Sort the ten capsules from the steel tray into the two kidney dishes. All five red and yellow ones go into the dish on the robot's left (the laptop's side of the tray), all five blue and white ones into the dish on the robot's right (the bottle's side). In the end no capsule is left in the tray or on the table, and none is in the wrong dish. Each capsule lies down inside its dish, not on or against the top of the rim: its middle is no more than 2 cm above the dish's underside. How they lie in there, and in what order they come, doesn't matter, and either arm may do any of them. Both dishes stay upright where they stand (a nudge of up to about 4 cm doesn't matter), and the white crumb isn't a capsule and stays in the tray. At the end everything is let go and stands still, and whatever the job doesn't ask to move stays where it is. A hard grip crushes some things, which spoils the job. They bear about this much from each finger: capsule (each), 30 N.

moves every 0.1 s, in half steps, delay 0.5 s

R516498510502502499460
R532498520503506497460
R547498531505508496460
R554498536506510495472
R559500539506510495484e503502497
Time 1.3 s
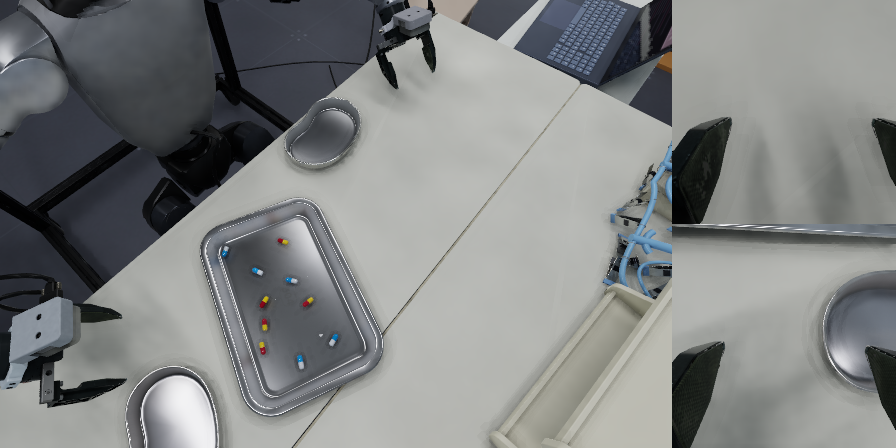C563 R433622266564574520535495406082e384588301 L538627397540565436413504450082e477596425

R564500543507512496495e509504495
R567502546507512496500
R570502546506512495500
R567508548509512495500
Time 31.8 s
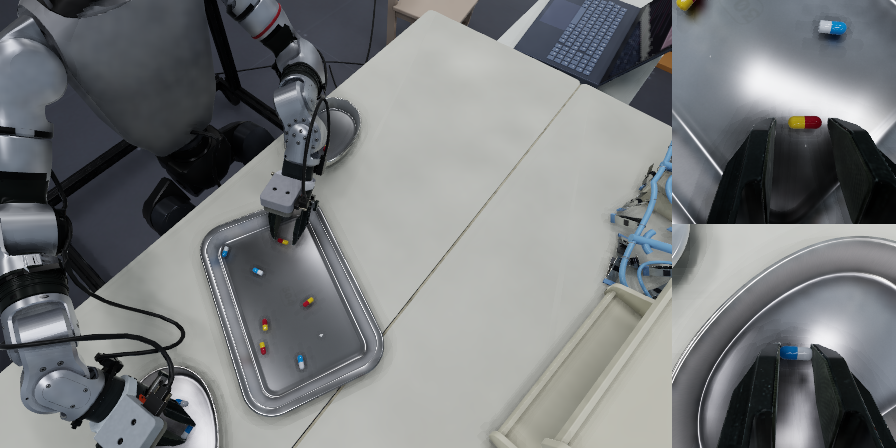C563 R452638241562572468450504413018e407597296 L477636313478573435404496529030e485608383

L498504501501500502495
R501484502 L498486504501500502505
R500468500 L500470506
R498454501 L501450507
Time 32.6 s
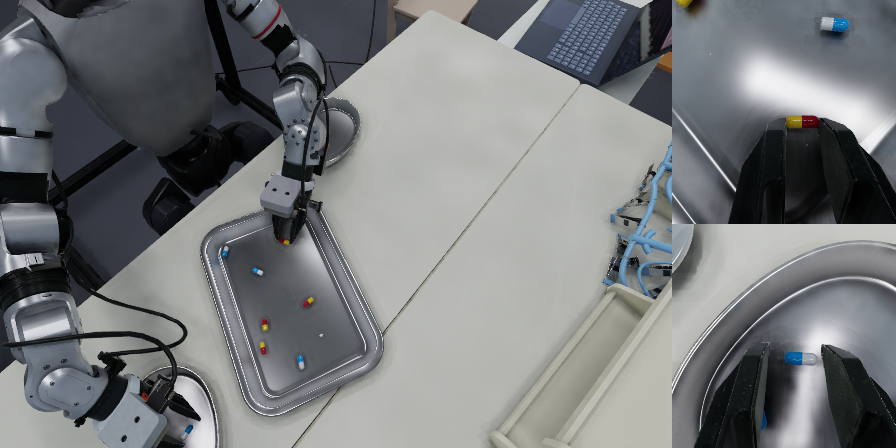C563 R453638241562571467451503413031e407597296 L477636314479573436404497528018e485608383

R497492497 L500492497
R497494497 L500492497
R497494497 L500492497
R500496497 L500494497
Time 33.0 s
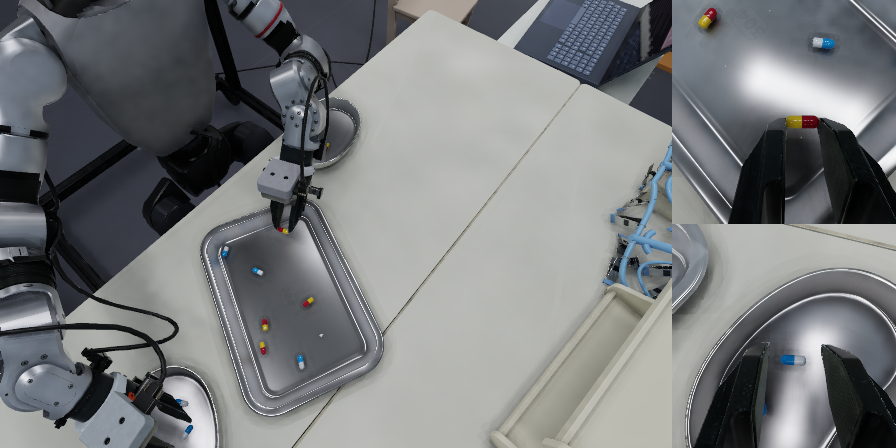C563 R452630241561572467451502413031e406595295 L477629315479574436404496528018e487606382

hold
hold
hold
hold
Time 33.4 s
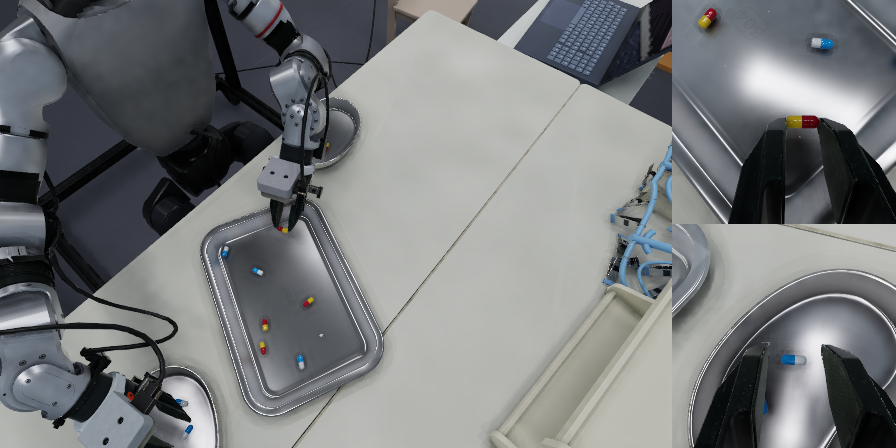C563 R452630241561572467451502413031e406595295 L477628315478574436404496528018e487606382

R502498514500498500490 L506498513
R506496529500494500490 L512496527
R511494541499490498494 L512494537
R513492544497488497500 L511496541
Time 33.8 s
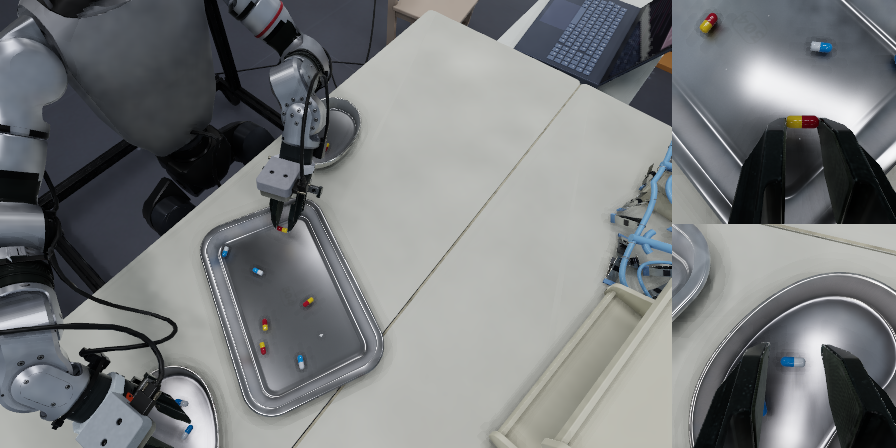C563 R452629241562571467451502413031e406595295 L477627315478573436404496528018e487605382

R515494550499486496500 L512496545
R517494554499486496500 L513496547
R519494557499486496500 L514494548
R519494560499486496500 L515494550
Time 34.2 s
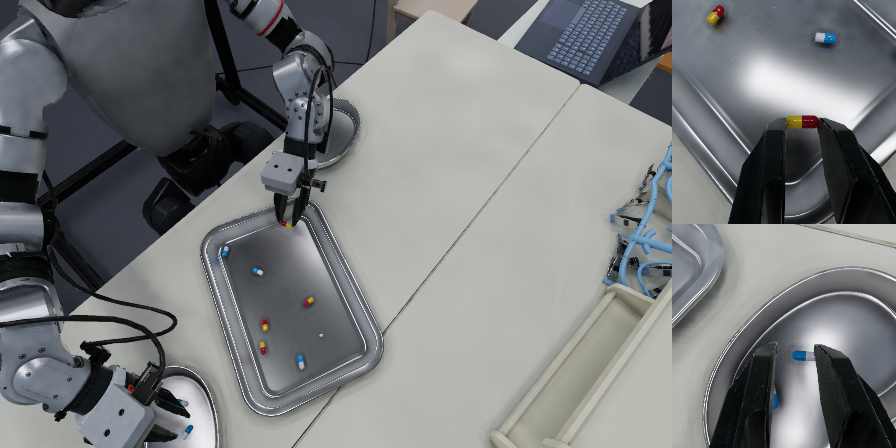C563 R452629244562572469453503412022e404596296 L479627318479573436404497528018e488605385

R518496566499484496500 L517494554
R518498568499484496500 L518494558
R519498573498482494500 L520494561
R519498575499482493500 L524494563
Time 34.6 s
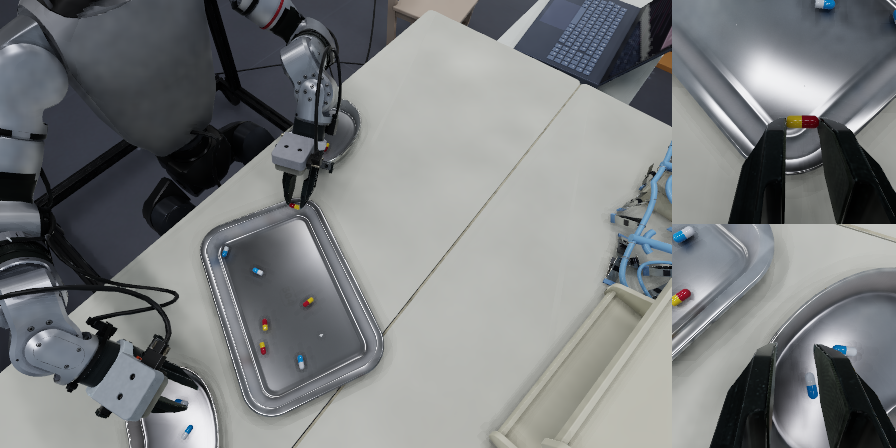C563 R454628252566571473460503408022e400598298 L482626326479574436404497528018e489604393

R519498575499480496500 L524494563
R519500575499482496500 L526496565
R516504575499482496500 L526496562
R516508578502482496500 L529496562
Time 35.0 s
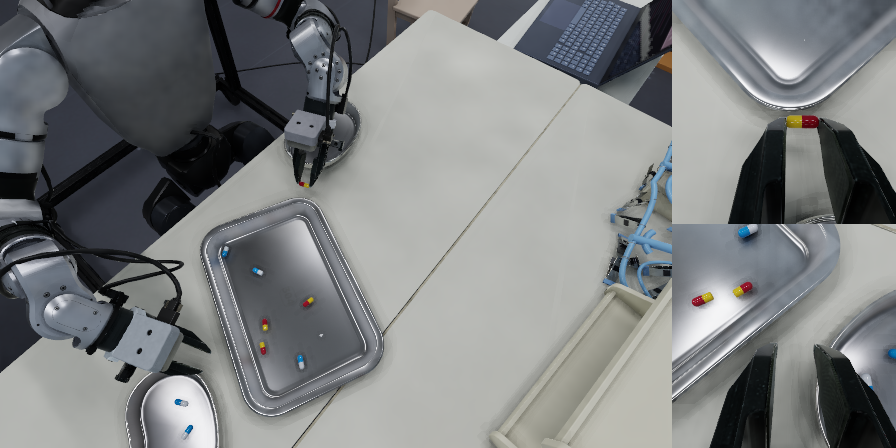C563 R457628262569569479468503405022e398601301 L485626335478574436404496528018e489602402

R516508572500482497500 L529498559
R514508567500484497500 L527498553
R511510556502486499500 L524500545
R509508548502488499500 L521500537
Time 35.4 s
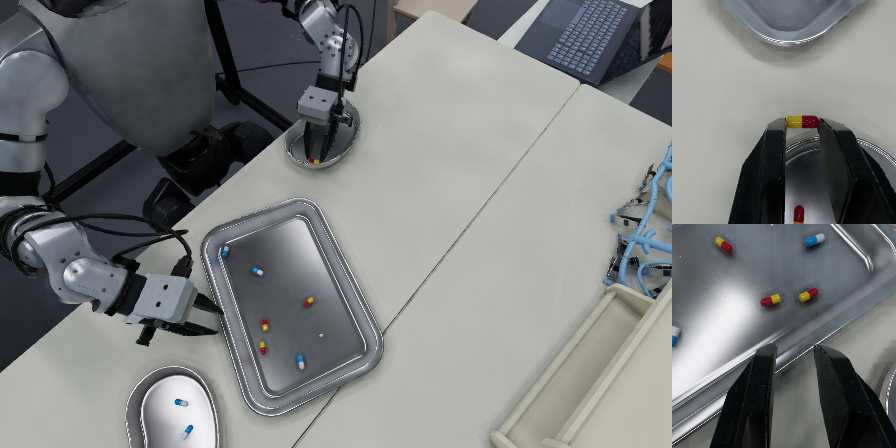C563 R461627276573567487480503402022e396605305 L489626349477574436404495528018e485597416

R507510539502492499500 L518504534500496497500
R505510535503494500500 L514504530
R505508527503494500500 L513506525
R502508524 L512506524
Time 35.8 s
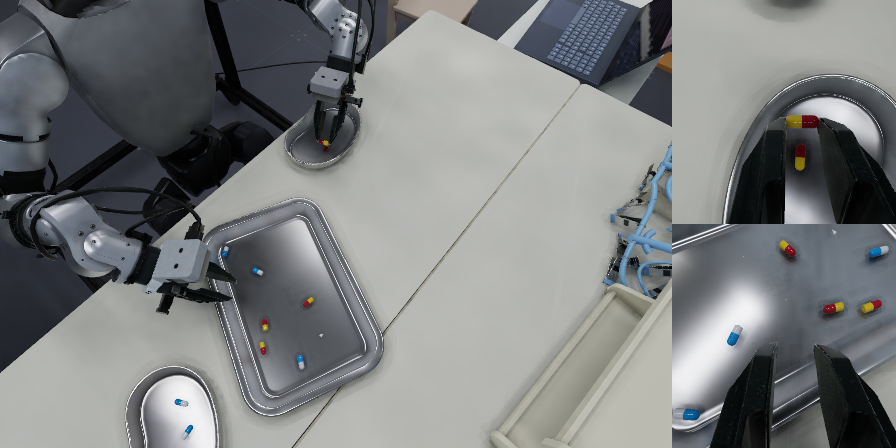C563 R464628287576565494490503401022e395608308 L493626359477573435404495529018e481594423

R504506523502494499500 L511508525
R505508525 L511508525
R504508523502496499500 L511506525
R503506519 L508506519
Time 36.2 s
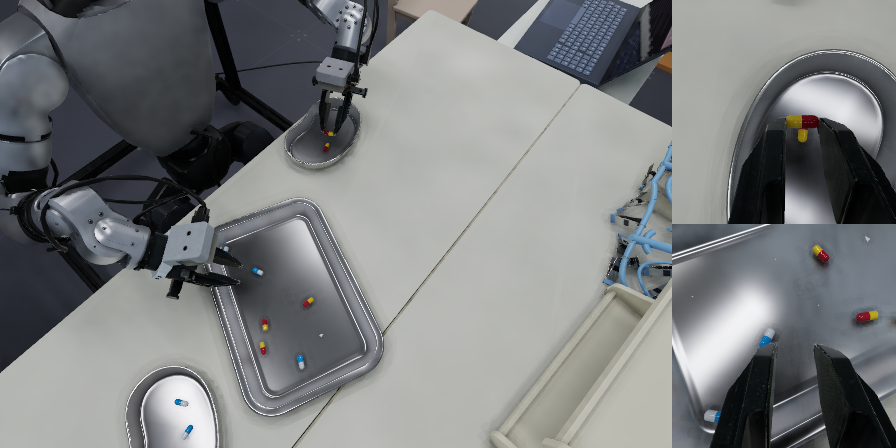C563 R465629293576564498495503400022e395609309 L495626363477571434404496528018e478592426

R500506513 L506506513
R501504510 L503506510
R501504507 L503506510
R501504507 L503506510
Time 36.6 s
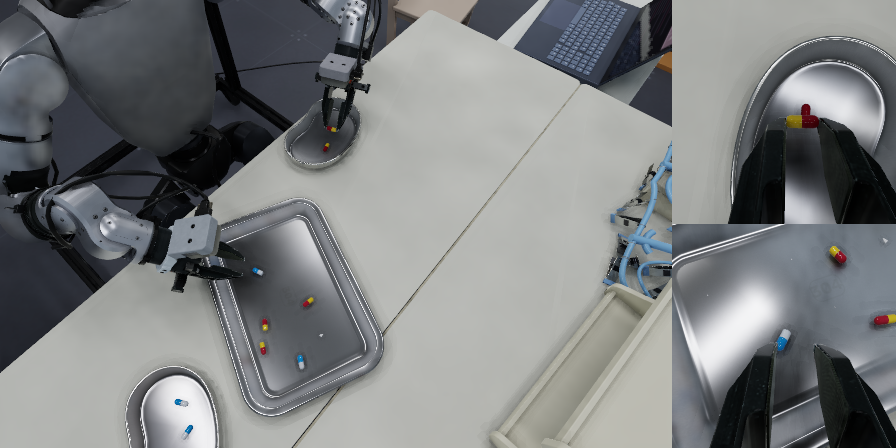C563 R466629296577564501498503400022e396609310 L496626366478571433404496528018e477592427

R501504507 L503506510
R500504506 L501506507
R500502503 L501504504
hold
hold
